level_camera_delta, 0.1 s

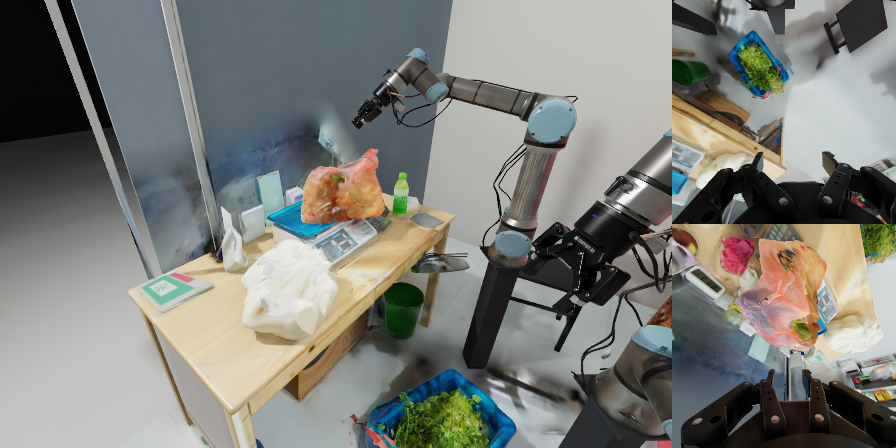R 78 240 1213, -70 70 -10, 19 5 -98, 46. L 351 361 416, -46 89 1, 1 1 -100, 88. Camera 706, 0 48 88, 100 0 0

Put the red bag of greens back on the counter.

R519509506499500500502 L500500500500500500501
